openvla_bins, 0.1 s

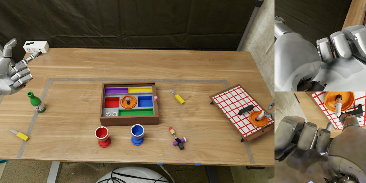R 556 86 853, -14 40 91, -70 61 -37, 25, tips -63 -147 227, -59 -181 227, -31 -147 129, -10 -149 125, 9 -156 118. L -355 -134 655, 75 -66 0, 15 16 98, 95, tips -64 112 217, -67 226 217, -20 150 122, 1 151 118, 20 157 110. Camera 889, 0 -59 -80

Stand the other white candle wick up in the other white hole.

128 131 133 128 128 128 76 128 128 128 128 128 128 128 128 128 128 128 128 128 128 128 128 128 128 128 128 128 255 128 128 128 128 128 128 128 128 128 128 128 128 128 128 128
